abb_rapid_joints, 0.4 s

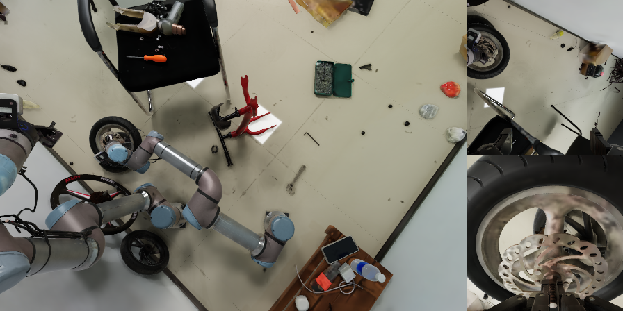R joints 151 -26 31 -139 -88 -43, 369 667 200, 30 63 -71, -88 -10 -46, 10. L joints 49 -109 34 -26 -39 -5, 296 501 803, 61 50 -62, 23 63 74, 88. Camera 109 -94 1334, 21 6 -98, 8 -100 -4
T_ROB_R: MoveAbsJ [151.2,-26.3,31.0,-138.8,-87.9,-42.7], vmax, fine, tool0;
T_ROB_R: g_MoveTo 10.2;
T_ROB_L: MoveAbsJ [48.5,-109.3,34.3,-25.8,-38.6,-5.5], vmax, fine, tool0;
T_ROB_L: g_MoveTo 87.6;

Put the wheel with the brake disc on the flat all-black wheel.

T_ROB_R: MoveAbsJ [151.1,-26.1,31.8,-139.7,-87.8,-42.7], vmax, fine, tool0;
T_ROB_R: g_MoveTo 0.0;
